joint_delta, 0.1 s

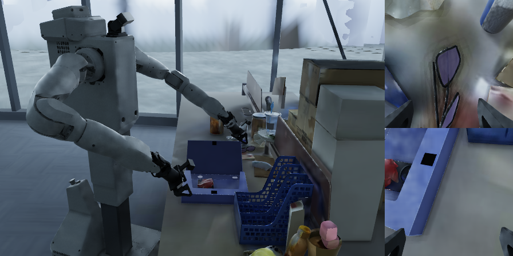R joints -72 -66 111 105 -88 -13 0, 532 -207 145, 42 56 -72, 58 -77 -26, 89. L joints 26 62 -51 -81 109 10 -49, 598 564 75, 44 39 -81, 67 -75 0, 61. Torso joints -217. Base. Head 19 55. Camera 1028 -1393 884, -35 87 -34, 93 37 0

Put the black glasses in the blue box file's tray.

L503480493535488503521501 B500500500
